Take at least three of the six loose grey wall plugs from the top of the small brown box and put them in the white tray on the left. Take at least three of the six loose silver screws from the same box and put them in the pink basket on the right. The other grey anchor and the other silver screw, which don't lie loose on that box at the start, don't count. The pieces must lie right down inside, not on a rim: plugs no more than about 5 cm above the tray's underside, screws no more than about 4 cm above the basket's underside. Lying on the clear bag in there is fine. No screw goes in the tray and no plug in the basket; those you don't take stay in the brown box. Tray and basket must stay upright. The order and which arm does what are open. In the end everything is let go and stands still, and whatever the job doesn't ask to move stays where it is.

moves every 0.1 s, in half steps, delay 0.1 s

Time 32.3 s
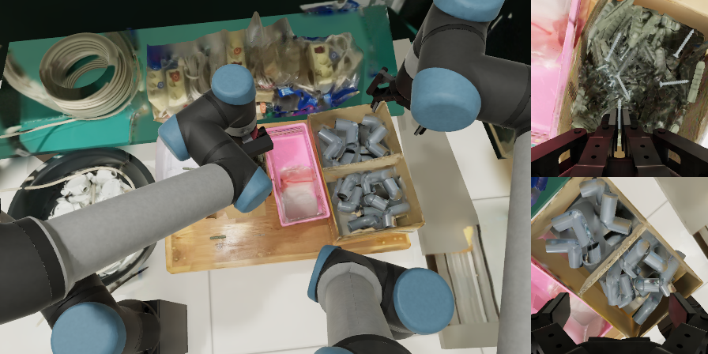C569 R562662342500600499582500442085 L483711347499600500408499460004

L504472502
L503484501
L503494501
L501494502
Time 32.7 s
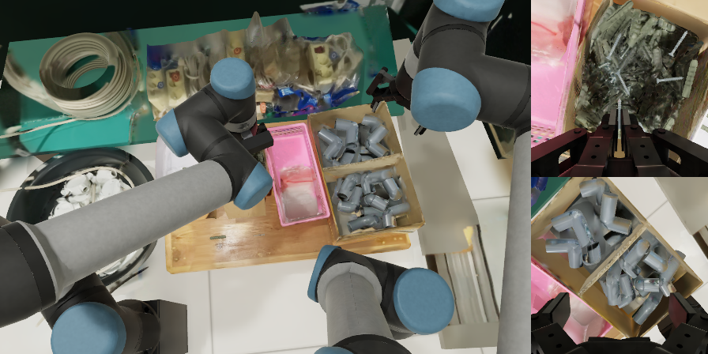C569 R562662342500600499582500442085 L483708348499600500408499460004

L501494502
L503496501
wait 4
L507498503500496500497
L525498506500486500497
L549498509500472500497
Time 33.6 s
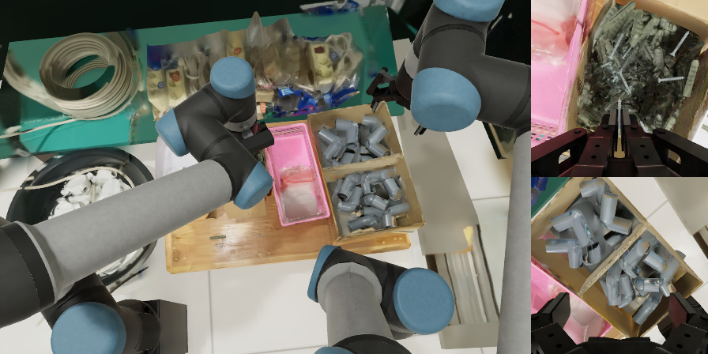C569 R562662342500600499582500442085 L484707348500600500409500458004

L571500512500460500497
L583502511500452500497
L586504509500450500497
L583506507498454501497
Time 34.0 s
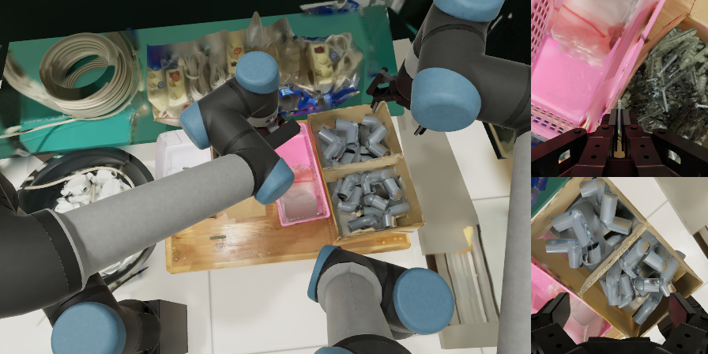C569 R562662342500600499582500442085 L497706350500600500422500437004

L567506505498462501497
L544506503498476501497
L521504499500488500497
L506504498
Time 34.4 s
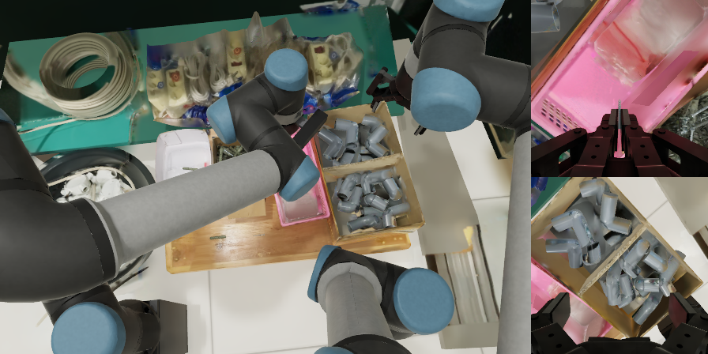C569 R562662342500600499582500442085 L507706351500600500438500422004

L501504497
L499506498
L499506498
L499504498
